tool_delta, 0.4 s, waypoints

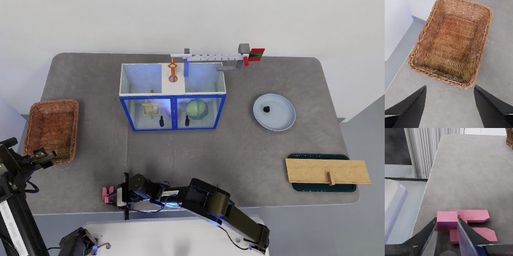R -269 982 144, -90 41 -11, -11 1 99, 21. L -460 752 232, -28 78 56, 89 0 45, 53. Camera 1002, 4 91 42, 100 -5 0

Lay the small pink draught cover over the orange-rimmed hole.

R601552408470485509479 L500500500500500500499
